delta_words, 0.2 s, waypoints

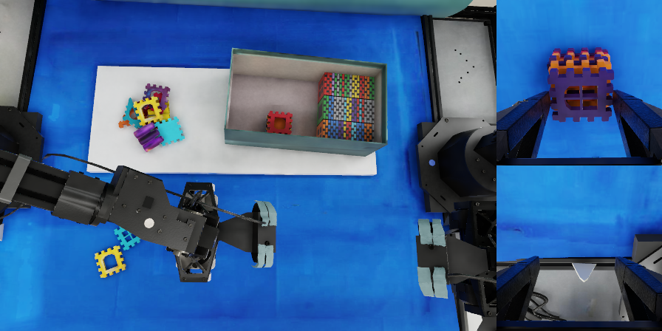R 354 530 -35, 2 100 0, 2 0 100, 58. L -50 610 -1, 2 100 0, -2 0 -100, 47. Camera 655, 6 98 20, 100 -6 0

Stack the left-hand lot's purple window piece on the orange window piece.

R right 0 tipaway 0 close 1 L down 2 away 1 tipaway 0 close 7
